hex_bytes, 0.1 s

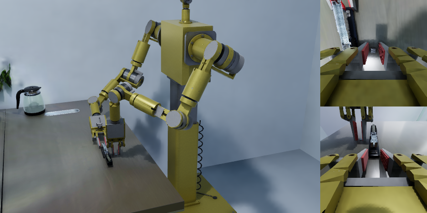R -302 855 1755, 27 40 -87, -96 0 -30, 28. L -222 852 1672, -5 95 31, 98 0 18, 23. Base. Camera 872, 0 34 94, 100 0 0

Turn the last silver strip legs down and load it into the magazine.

800800800800800800CCE800800800800800800EAC800800800
